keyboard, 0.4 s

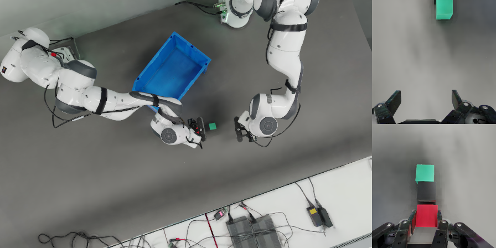R 67 1366 33, 40 91 9, 22 0 -98, 35. L 324 1300 49, 1 100 1, -18 -1 98, 85. Camera 1403, 0 100 5, 100 0 0

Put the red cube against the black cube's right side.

R> d7 f2 w1 x34
